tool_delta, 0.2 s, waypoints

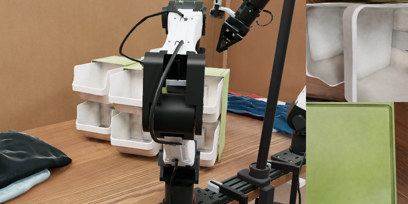R 207 161 1174, -53 83 17, 30 0 95, 93. L 84 229 966, 7 74 67, 23 -67 71, 92. Camera 489, 0 27 96, 100 0 0

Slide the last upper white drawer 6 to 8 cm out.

R505499496500503500499 L499501498500500500501
